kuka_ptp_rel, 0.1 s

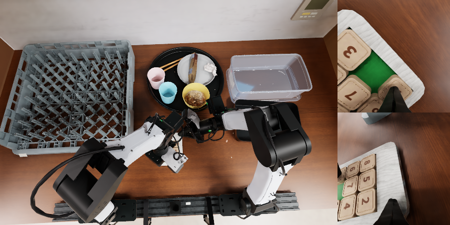R joints 13 117 48 -9 -60 -46, 272 -31 22, -10 87 -48, 88 -14 -44, 0. L joints -41 105 58 -50 9 89, 179 51 26, -21 -3 -98, -74 66 14, 0. Camera 68 25 794, 37 -1 -93, -5 -100 -1

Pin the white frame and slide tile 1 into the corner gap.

L: PTP_REL {A1 -1.04, A2 -2.05, A3 -0.10, A4 0.59, A5 -0.43, A6 0.09}
